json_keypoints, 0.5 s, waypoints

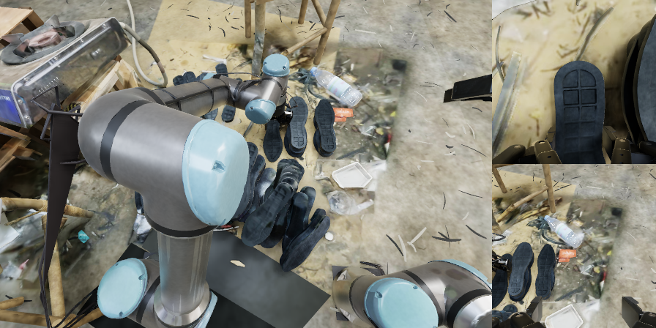R 373 -373 438, 53 0 -85, 0 -100 0, 88. L 577 -44 13, 0 -6 -100, -4 -100 6, 56. Camera 77 11 762, 40 6 -91, 7 -100 -3
{"right": {"points": [309.5, -373.1, 540.0, 373.0, -319.5, 438.1, 372.7, -427.1, 438.0]}, "left": {"points": [577.3, -36.7, 132.4, 575.5, -81.8, 14.9, 578.8, -6.2, 10.3]}}

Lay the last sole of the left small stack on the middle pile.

{"left": {"points": [635.5, 60.8, 254.9, 633.7, 23.6, 136.9, 637.5, 83.9, 133.3]}}
